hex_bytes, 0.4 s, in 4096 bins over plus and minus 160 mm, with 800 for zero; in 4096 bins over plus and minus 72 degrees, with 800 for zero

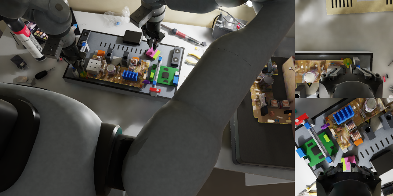R 21 742 539, 0 100 1, -73 0 68, 18. L -262 761 451, 0 100 0, -98 0 22, 14. Camera 865, 0 92 40, 100 0 0

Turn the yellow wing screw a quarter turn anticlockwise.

95D7147EF8058089BBD07806802804800800800DD0
